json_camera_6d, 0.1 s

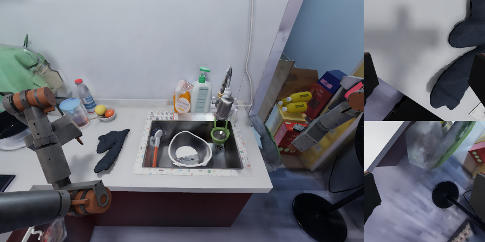R 462 83 688, 2 47 88, 78 -56 29, 72. L -451 106 703, -1 53 85, 76 -55 35, 72. Base. Camera 905, -1 -71 -70
{"right": {"position": [0.462, 0.083, 0.688], "rotation": [-0.631, -0.677, 0.379, 0.776, -0.563, 0.286], "gripper": 0.072}, "left": {"position": [-0.451, 0.106, 0.703], "rotation": [-0.651, -0.649, 0.392, 0.759, -0.547, 0.354], "gripper": 0.072}, "base": [0.000, 0.000, 0.000]}

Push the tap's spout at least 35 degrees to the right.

{"right": {"position": [0.462, 0.083, 0.688], "rotation": [-0.631, -0.677, 0.379, 0.776, -0.562, 0.287], "gripper": 0.072}, "left": {"position": [-0.452, 0.106, 0.703], "rotation": [-0.651, -0.650, 0.392, 0.759, -0.547, 0.354], "gripper": 0.072}, "base": [0.009, -0.005, -0.002]}
